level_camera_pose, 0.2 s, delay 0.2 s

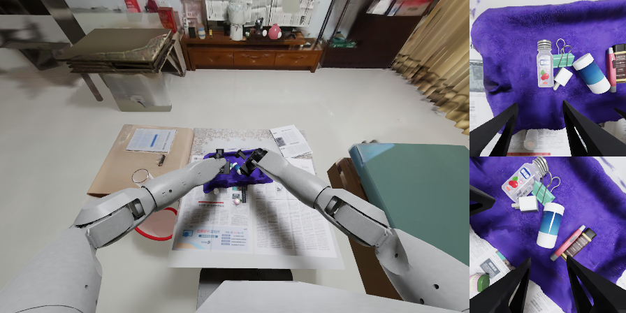R 61 843 481, -29 94 20, 62 3 78, 52. L -79 832 473, 0 94 35, 100 0 -1, 64. Base. Camera 915, 0 83 56, 100 0 0
R515711370471594520562503578052 L480708368500594535600500499064 B500500500

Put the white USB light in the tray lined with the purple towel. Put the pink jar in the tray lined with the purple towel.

R533710362465594500504501600052 L489710353510594533596500472064
